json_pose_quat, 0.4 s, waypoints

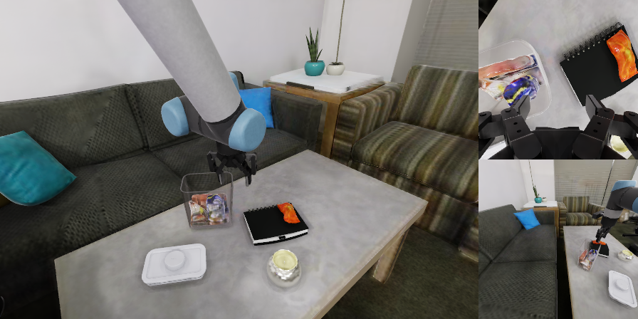R 740 111 176, 9 -2 -100, 46 -89 6, 69. Camera 303 -309 576, 65 59 -48, 67 -74 -2
{"arm": {"position": [0.740, 0.111, 0.176], "rotation": [0.021, 0.971, 0.236, 0.043], "gripper": 0.069}}

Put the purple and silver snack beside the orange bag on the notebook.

{"arm": {"position": [0.703, 0.168, 0.186], "rotation": [0.161, 0.906, 0.391, 0.017]}}
